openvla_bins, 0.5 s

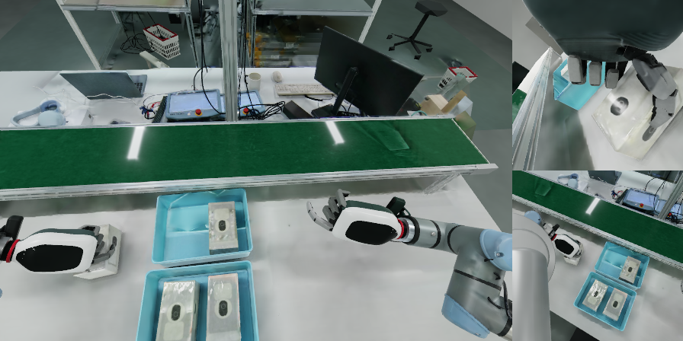R 208 106 667, -54 -22 81, -73 -35 -59, 93, tips 39 55 200, 46 165 207, 32 113 125, 3 132 143, -23 143 118. L -517 245 704, -11 30 95, 97 -17 17, 79, tips -25 69 201, -32 162 208, -19 114 125, -3 124 104, 17 127 84. Camera 825, 6 -55 -83

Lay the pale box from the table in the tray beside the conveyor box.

128 128 128 128 128 128 254 128 128 128 128 128 128 128 128 128 128 128 128 128 128 128 128 127 126 128 128 128 75 129 130 128 128 127 128 128 128 128 128 128 128 128 128 128
